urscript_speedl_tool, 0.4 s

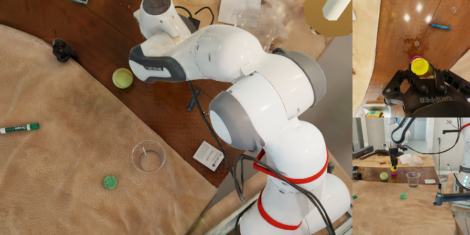R -52 1326 570, 0 100 0, -24 0 -97, 59. Camera 1393, 0 96 28, 100 0 0

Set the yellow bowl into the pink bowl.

speedl(in_tool([0.002, 0.001, 0.004, 0.00, 0.00, 0.00]), a=5)
rq_move(186)
